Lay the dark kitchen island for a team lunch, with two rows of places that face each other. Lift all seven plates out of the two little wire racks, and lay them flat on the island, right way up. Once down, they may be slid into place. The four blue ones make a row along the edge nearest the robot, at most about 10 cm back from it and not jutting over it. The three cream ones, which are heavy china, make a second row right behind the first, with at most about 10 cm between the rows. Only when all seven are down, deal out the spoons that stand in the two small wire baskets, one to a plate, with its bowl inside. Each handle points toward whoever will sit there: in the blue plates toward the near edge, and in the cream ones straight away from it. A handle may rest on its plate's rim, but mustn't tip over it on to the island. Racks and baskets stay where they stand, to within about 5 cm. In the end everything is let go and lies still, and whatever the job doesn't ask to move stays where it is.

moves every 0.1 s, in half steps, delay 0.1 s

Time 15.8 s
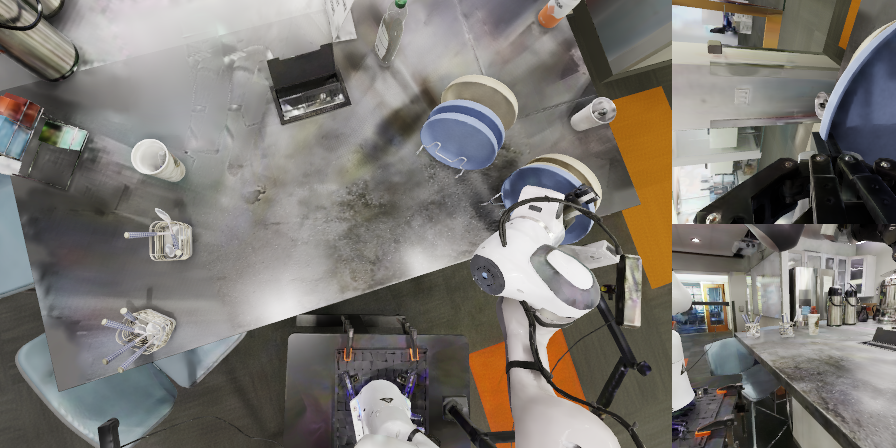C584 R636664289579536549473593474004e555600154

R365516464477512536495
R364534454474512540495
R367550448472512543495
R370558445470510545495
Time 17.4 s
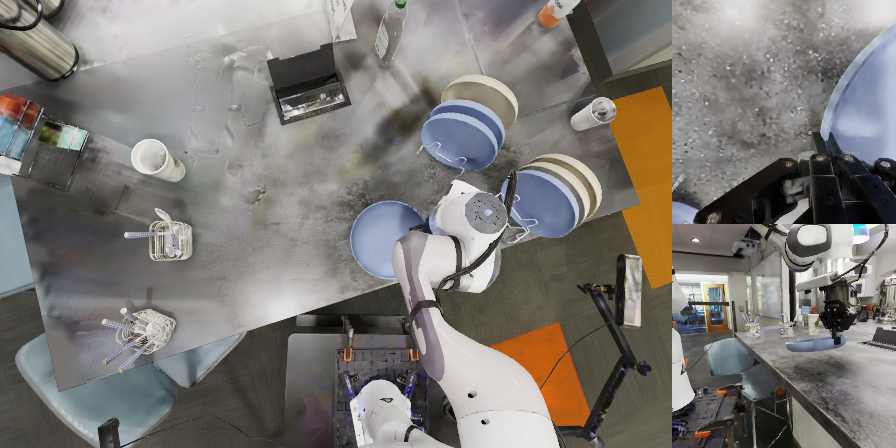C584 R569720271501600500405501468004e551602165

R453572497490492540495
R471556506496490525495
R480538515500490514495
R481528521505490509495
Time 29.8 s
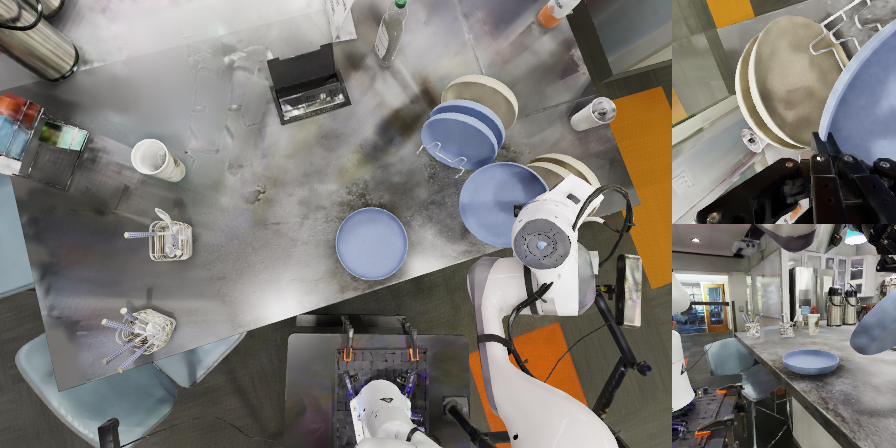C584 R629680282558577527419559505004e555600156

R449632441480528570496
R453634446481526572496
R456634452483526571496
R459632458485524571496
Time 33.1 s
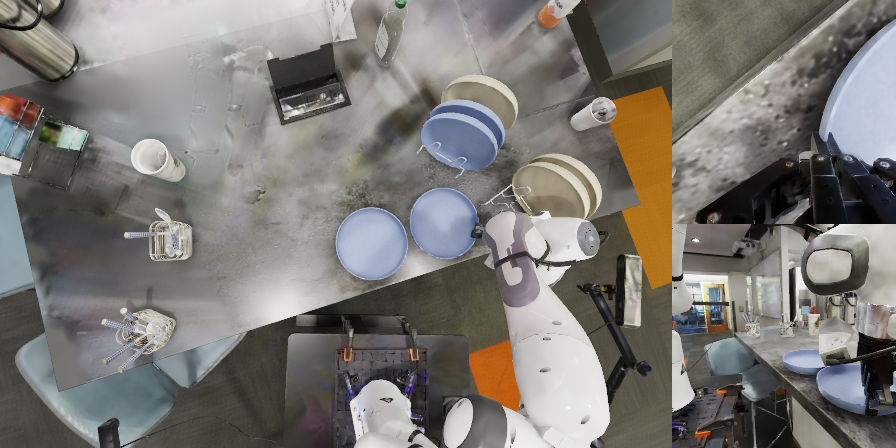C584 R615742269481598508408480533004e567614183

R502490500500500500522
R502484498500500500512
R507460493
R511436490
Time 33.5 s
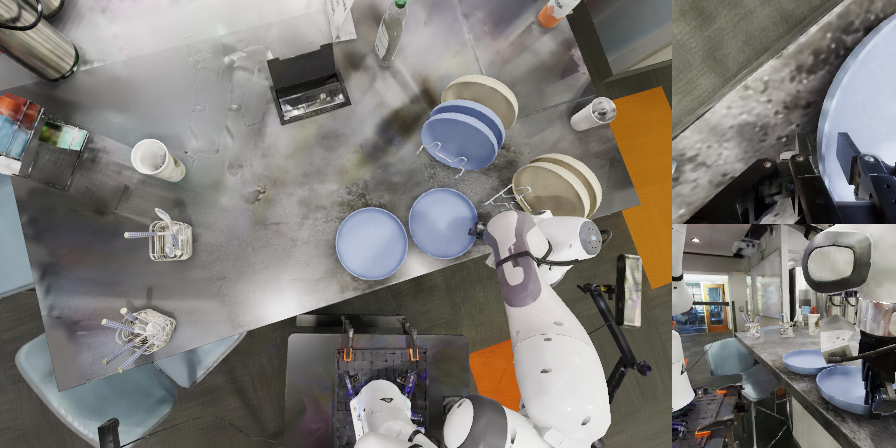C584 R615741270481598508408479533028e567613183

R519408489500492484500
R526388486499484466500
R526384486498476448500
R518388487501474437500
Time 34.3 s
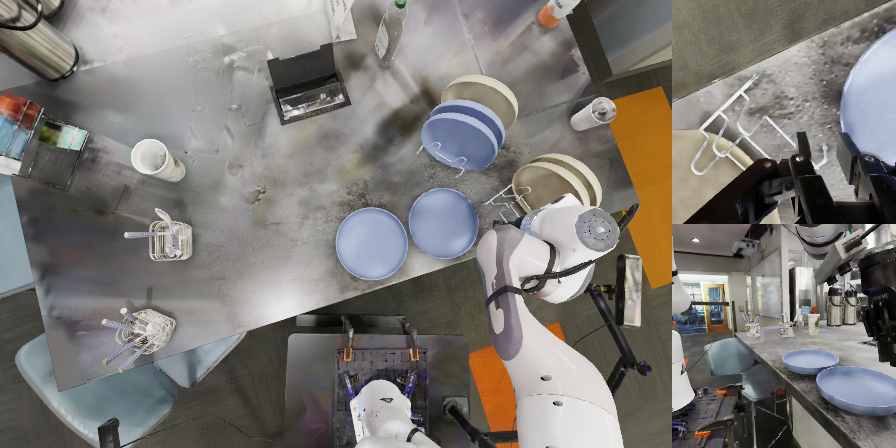C584 R624711271519598508402518512028e559604167

R509422505515464437500
R507422509515462439500
R506424513516460443500
R503426518514458445500
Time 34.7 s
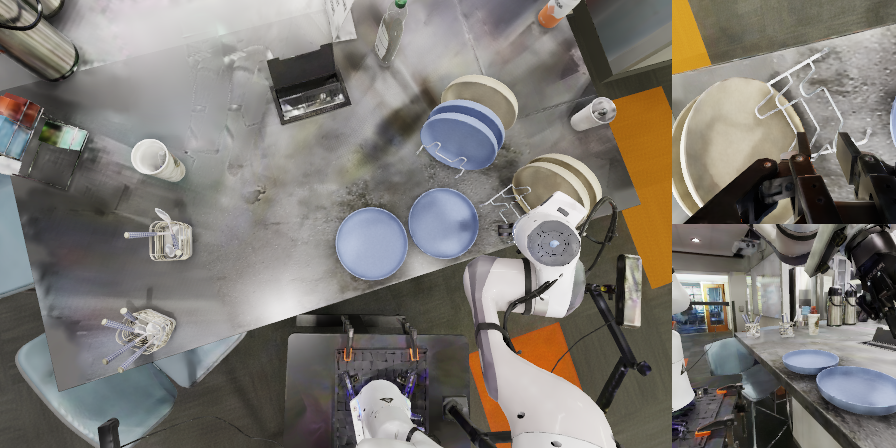C584 R630698272549585517414551497028e557601158

R501432522514456447500
R504436526513454450500
R508446529511454452500
R511454533509452454500
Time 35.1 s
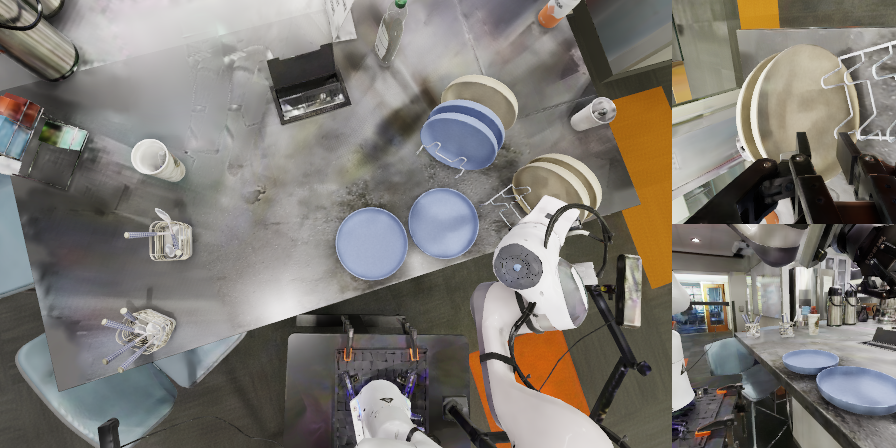C584 R635685275569566531435575484028e556600153

R509474535506456463500
R508490539504460471500
R500506538502468484500
R496518539501474492500
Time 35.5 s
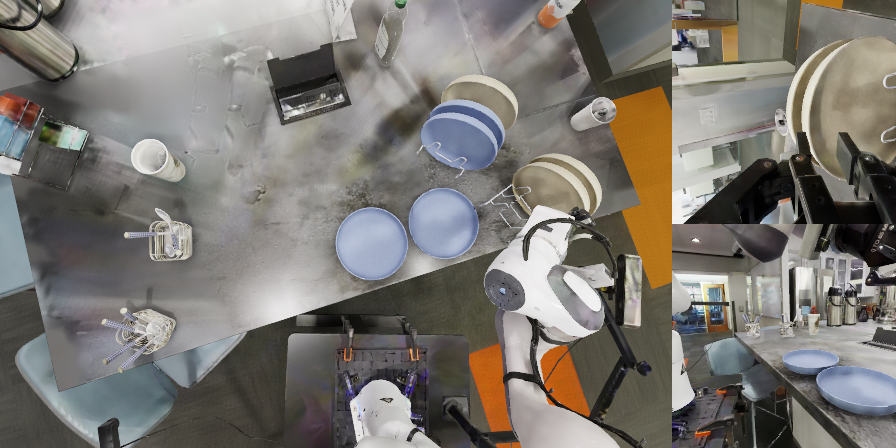C584 R641677278576548544458588477028e556599152

R485528535500480498500
R480532531500484502500
R476532528499486506500
R473532524501486506500
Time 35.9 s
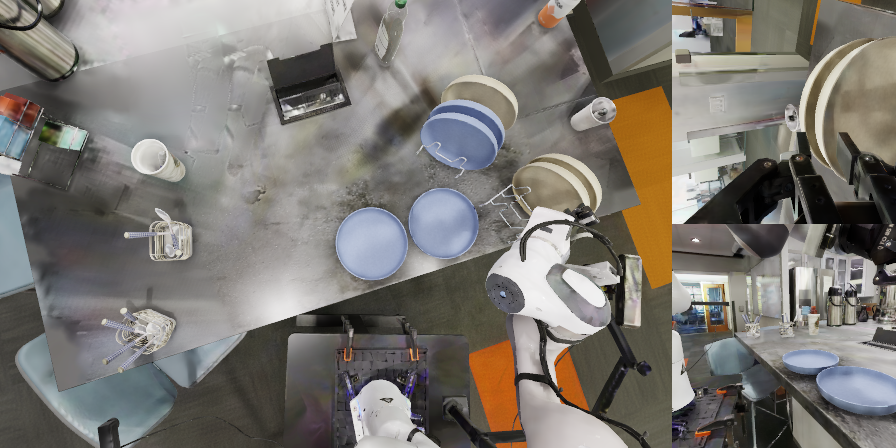C584 R643676279576544547463590475028e557600153

R473530522501486508500
R471530521501486508500
R476526518499490506500
R484518513499494504500
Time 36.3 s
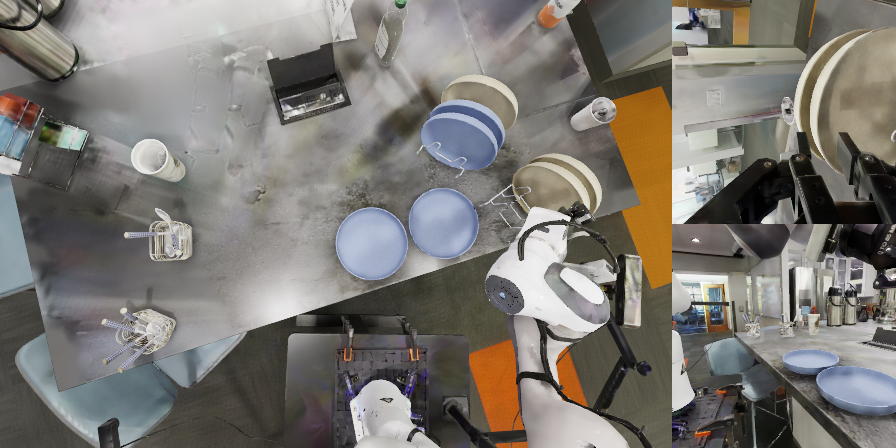C584 R642678281574545550463589474028e557600154

R489508510
R493502507
R494498503
R496496501
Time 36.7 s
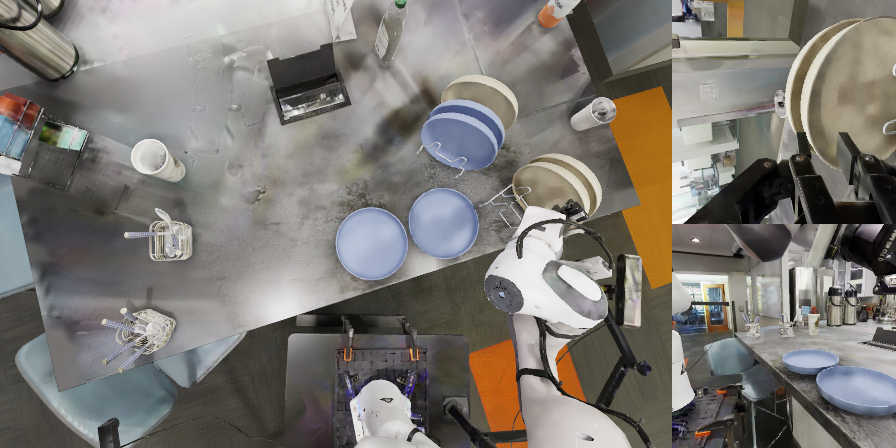C584 R640680282572547551462588473028e558600156

hold
hold
hold
hold
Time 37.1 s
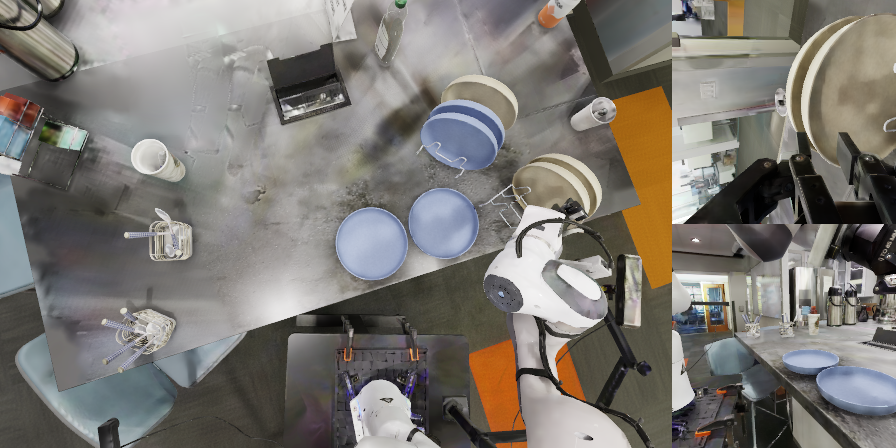C584 R640680283572547551462588473028e558600156

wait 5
R510504502
R520510509
R540522524
R559536542
R571550556
R577558565499498504500
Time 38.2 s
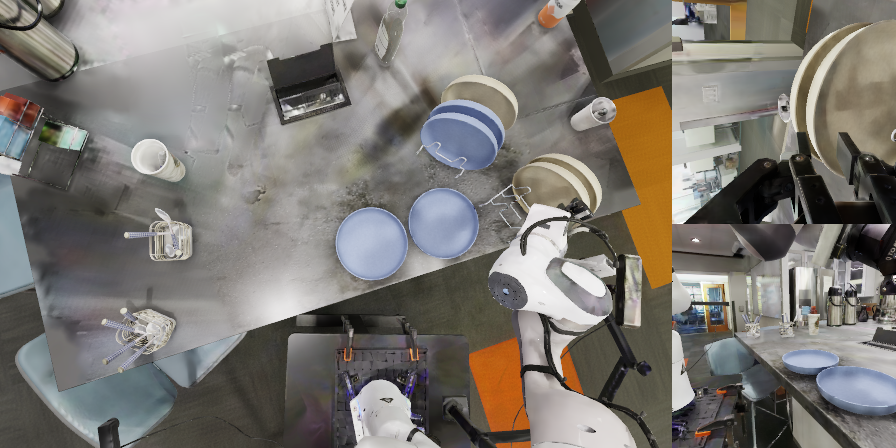C584 R645681284573546551463589473028e559601159

R572558564
R566552559
R552542549
R543534540
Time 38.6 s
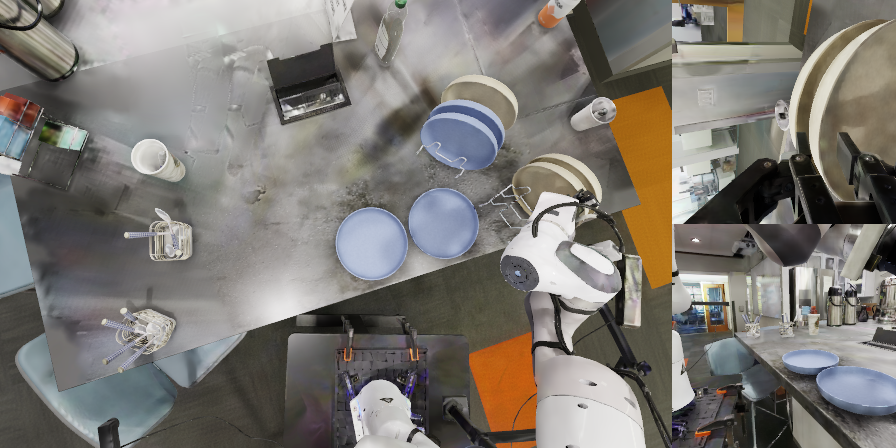C584 R654687290573547550462588473028e563606170

R531524530
R524520523
R517514516
R512512512
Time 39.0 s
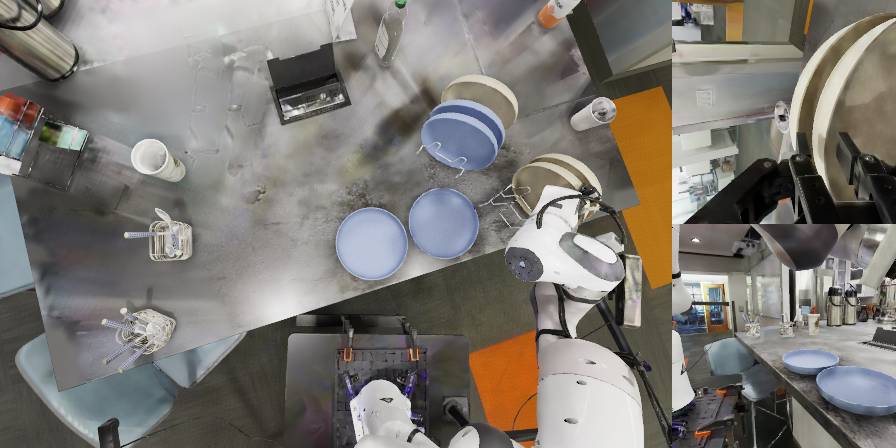C584 R657690294573547550462588473028e565608175

R511512508
R509512507
R509514505
R509514505
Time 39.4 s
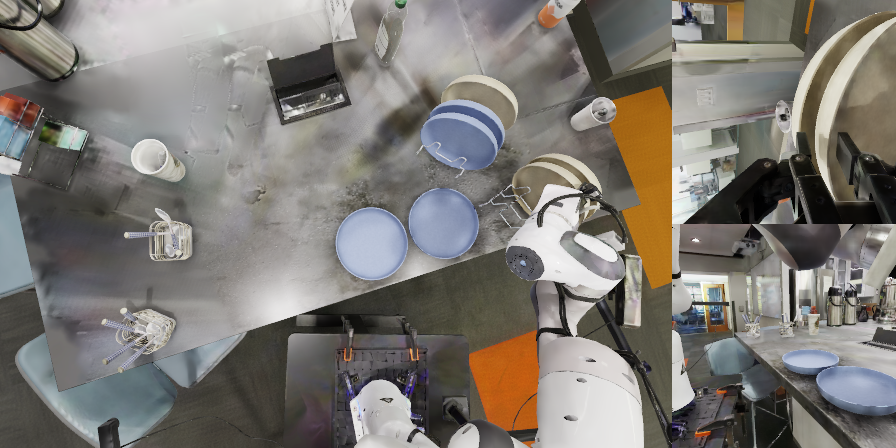C584 R657690294573547550462588473028e565609176

R509512505500498502472
R507508505500498502472
R501504506500500500475
R497500507500500500486
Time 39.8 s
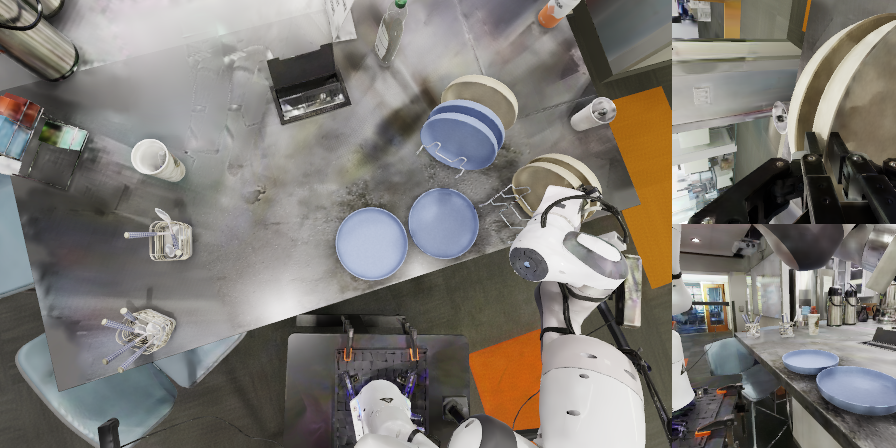C584 R659691294572548551461588472010e567609177

R495498505502500500493
R494498503500500500493
R494498503500500500493
R494498503
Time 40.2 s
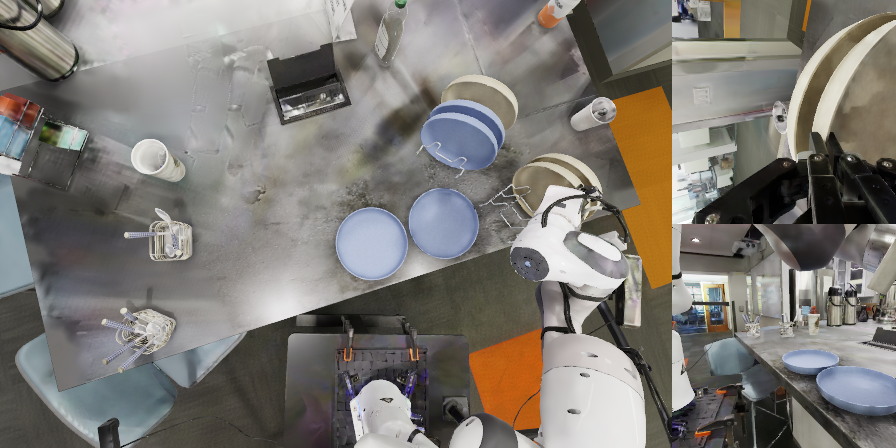C584 R659692295572548551461588472007e567610177

R494498503
R494498503
R494498503
hold
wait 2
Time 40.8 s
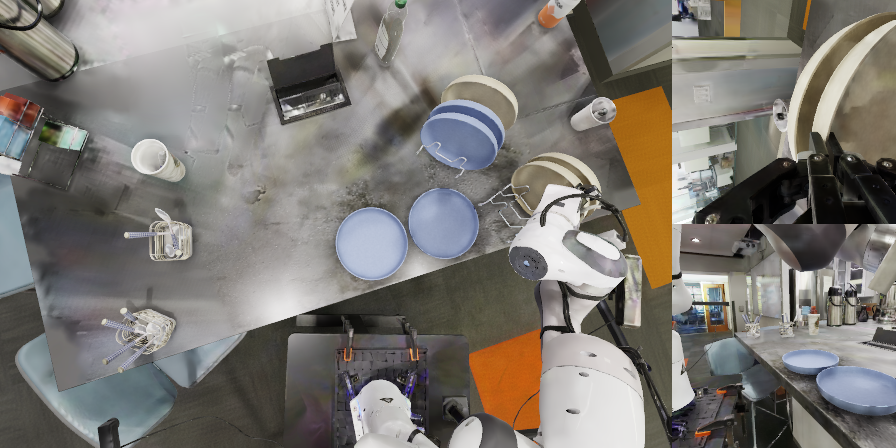C584 R658691295572547551461588472007e567610177

hold
hold
hold
hold
hold
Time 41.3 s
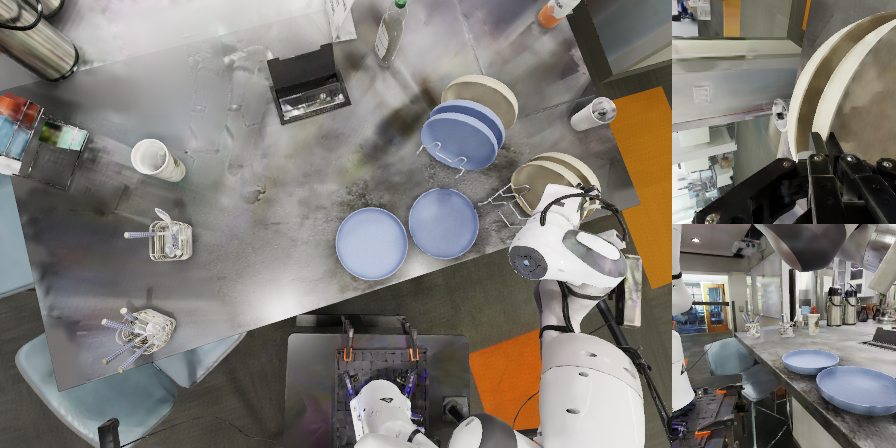C584 R658691295572548551461588472007e567610177

hold
R501500496
R501500496
R501500496
R501500496
R502494498503500495493
R502490500507500491493
R502466502508500487493
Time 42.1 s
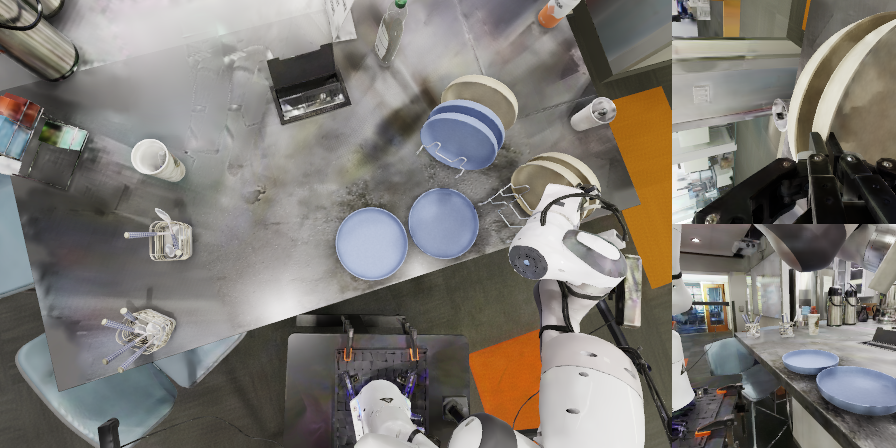C584 R658691295572547551461588472007e567610177

R503440504510500486493
R502416502508500489493
R502392502509500491494
R504374499507500491494
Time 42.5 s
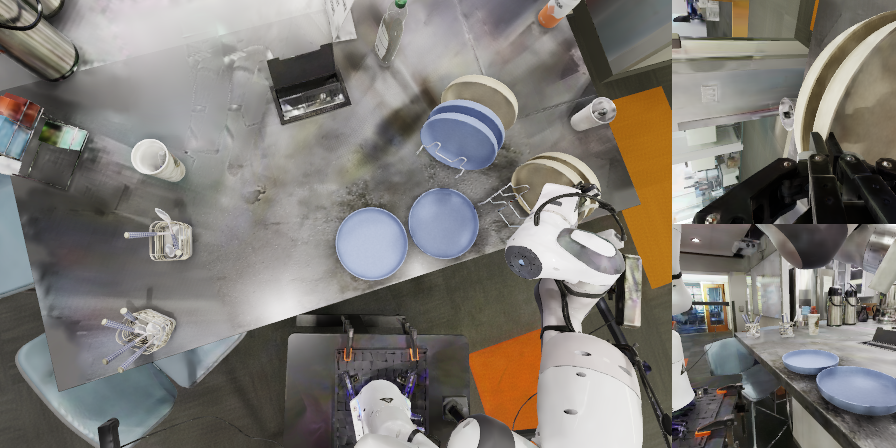C584 R658689296573544552464590474006e566609176

R508368497505500493494
R507366495503500493494
R509368493503500493494
R503378491502500498494
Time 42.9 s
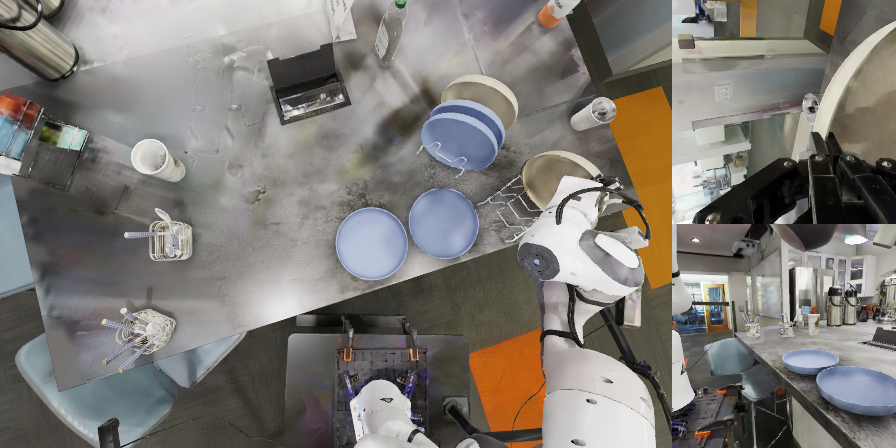C584 R658674297574542552465591476006e564606171

R497386490500500500494
R456410489496504511494
R419432486493506517494
R374462483490508526494
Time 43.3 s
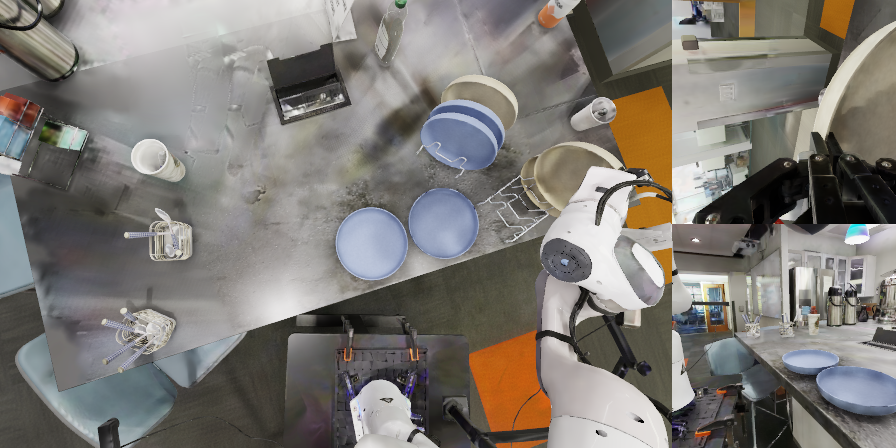C584 R655660298573545552461589477006e562604166

R345486477488510530494
R330506471487510534494
R331516469485512537494
R336526470485512537494
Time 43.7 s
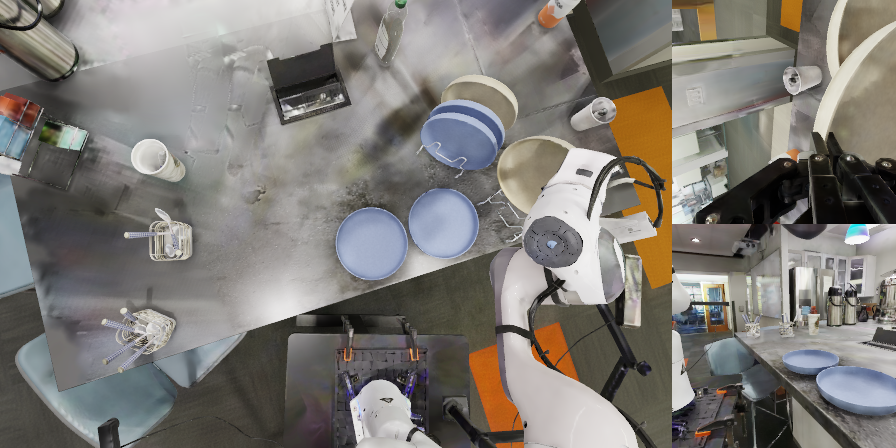C584 R632660299565560546445579475006e556601160

R343530475485514537494
R349538480488514538494
R352542486488514538494
R359546491488516540494
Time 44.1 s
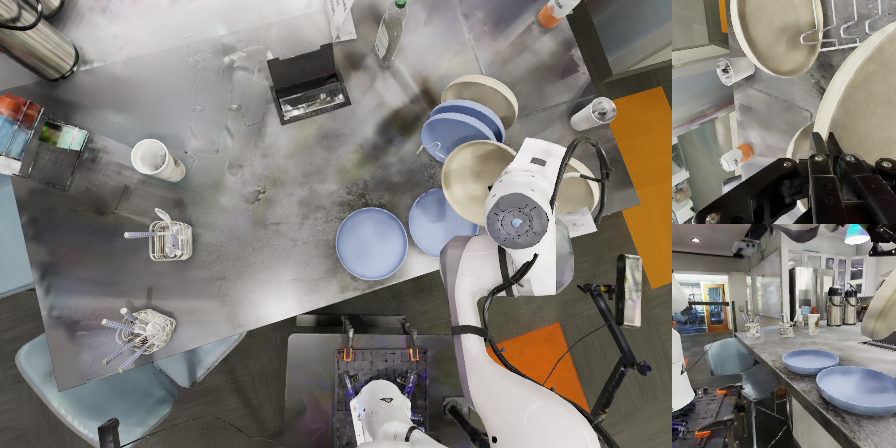C584 R605668297553576537427563473006e552600157

R362546495488516540494
R365550504488518540494
R369556514486520543494
R372560522486522543494
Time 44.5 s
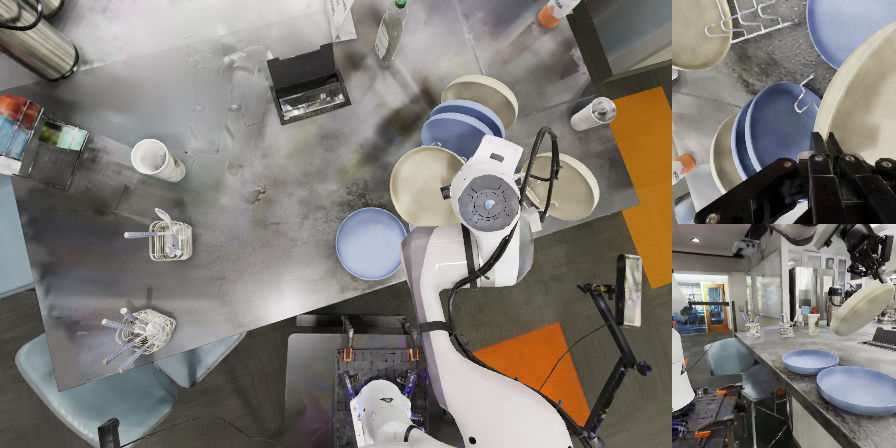C584 R580678295535589528413542473006e550600159

R373564529486522543494
R376568533484524543494
R378570535485524545494
R380572536485524545494
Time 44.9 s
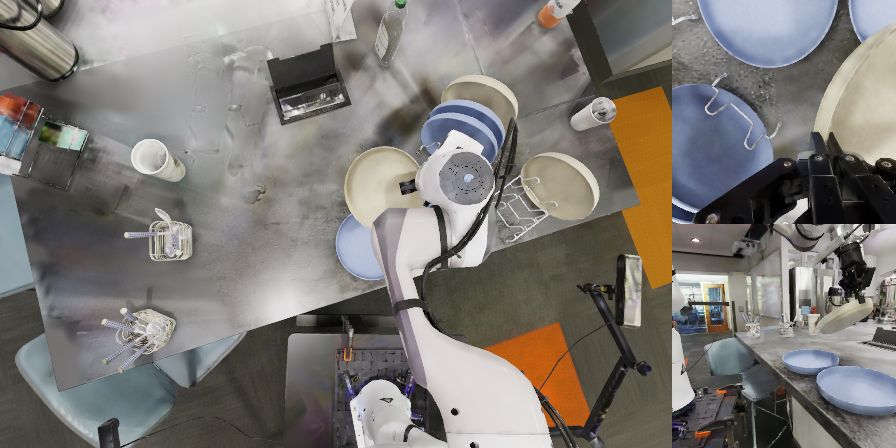C584 R558691297513597519404518478006e548603166

R382574536483522545494
R384578536483522545494
R384582538481522545494
R389586539481520545494
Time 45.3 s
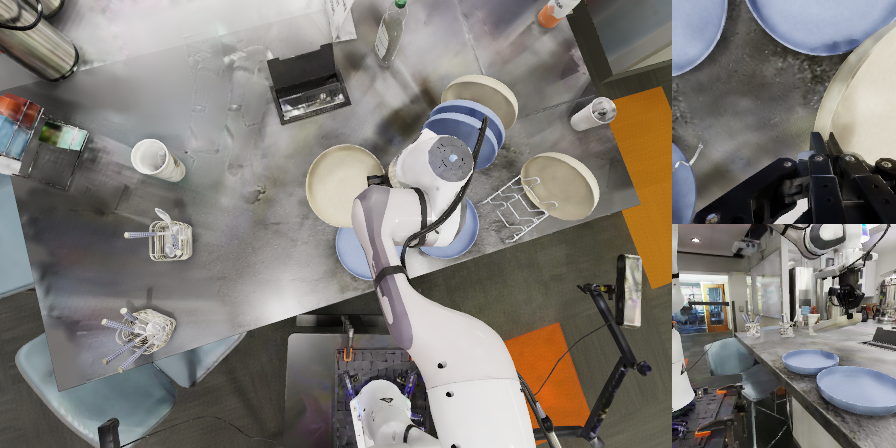C584 R537705299490599510401491486006e546607177

R393590541481518547494
R411592540482516543494
R431592539484512541494
R467584537490510528494
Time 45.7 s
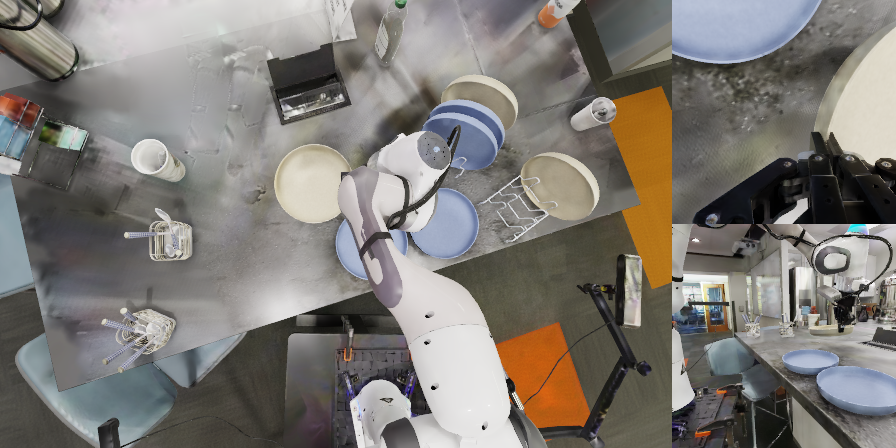C584 R518720301467595502406468496006e546614188

R493572535496506517494
R507558533501506508494
R510544529503504504494
R508534525
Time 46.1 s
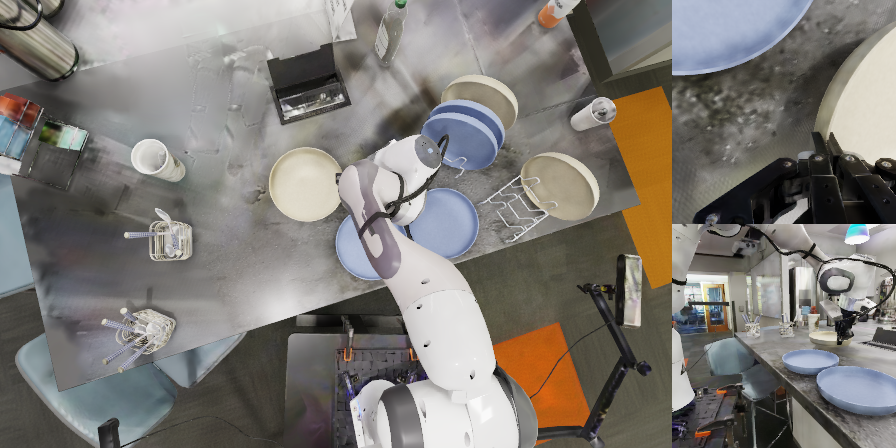C584 R515734302460591498409460499006e546620196

R508528525
R508518525
R510512525504504501494
R510502525504504501494
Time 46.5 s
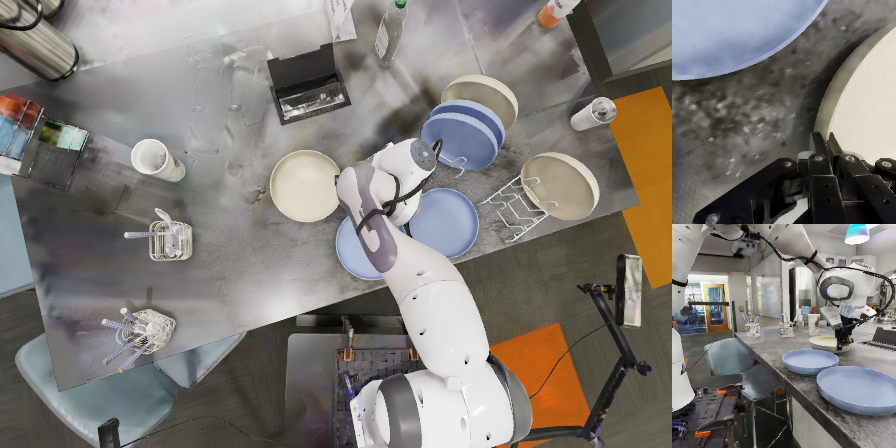C584 R514740302460591498409460499006e546622198

R510494523
R510490523
R509490521
R511490521
R511490521
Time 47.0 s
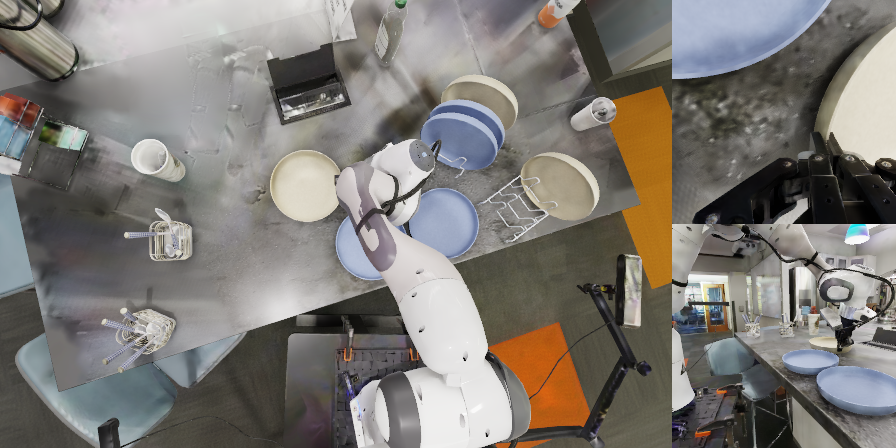C584 R514741303460592499408460499006e546623199

R509492519
R506496513
R503500508
hold
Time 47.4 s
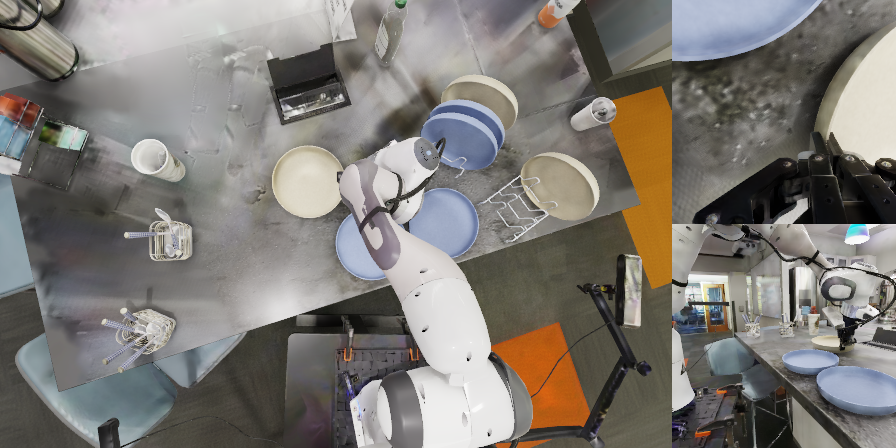C584 R516739305459591501409459500006e547623199

hold
hold
hold
hold
